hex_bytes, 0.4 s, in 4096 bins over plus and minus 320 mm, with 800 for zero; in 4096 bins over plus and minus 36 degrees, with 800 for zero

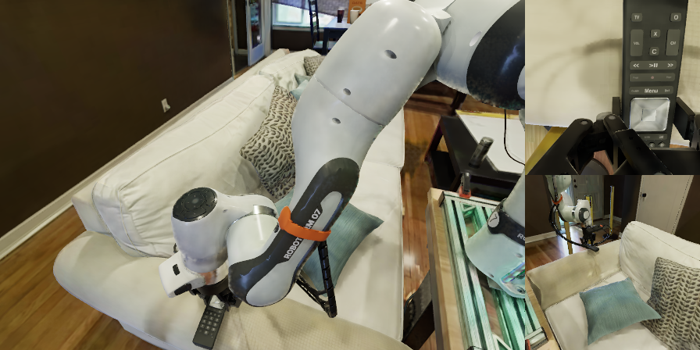R -112 621 326, -2 100 8, 96 4 -26, 47. Camera 844, -1 60 80, 100 1 0

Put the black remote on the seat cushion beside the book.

82680273C7EB80A80CECE
